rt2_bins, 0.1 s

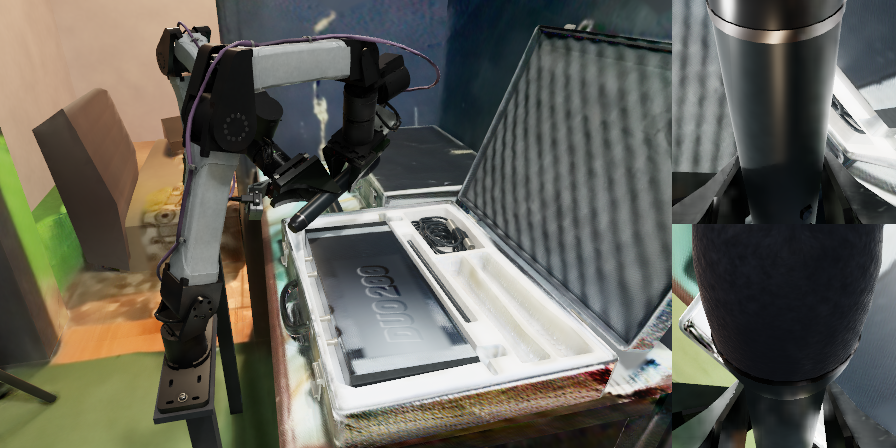R 304 -42 186, 7 41 -91, 65 -71 -27, 36. L 269 -66 169, 60 -57 -56, -14 61 -78, 35. Camera 123 -841 529, 18 86 -47, 98 -20 0

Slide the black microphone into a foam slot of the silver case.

0 128 128 128 128 128 128 203 128 128 128 128 129 129 192
